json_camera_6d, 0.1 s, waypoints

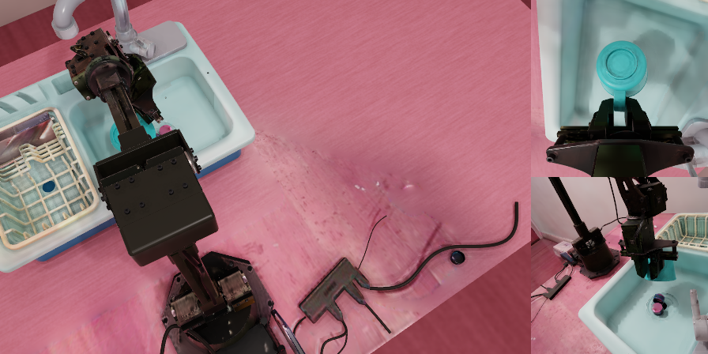R -181 -100 706, 13 34 93, -72 -62 32, 12. Camera 723, 0 -41 -91
{"arm": {"position": [-0.181, -0.100, 0.706], "rotation": [-0.684, 0.712, -0.160, -0.718, -0.618, 0.321], "gripper": 0.012}}

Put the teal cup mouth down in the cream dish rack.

{"arm": {"position": [-0.202, -0.104, 0.666], "rotation": [-0.529, 0.767, -0.362, -0.849, -0.480, 0.223], "gripper": 0.000}}
